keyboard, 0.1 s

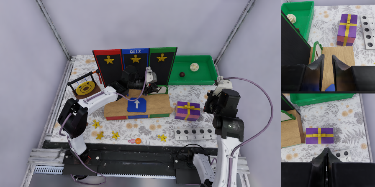R 326 697 363, 12 58 81, 99 0 -15, 0. L 93 773 492, 96 27 12, 10 11 -99, 17. Camera 999, 0 86 51, 100 -1 0

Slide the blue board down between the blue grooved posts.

L> a12 f13 w3 i1 q1 j6 x7
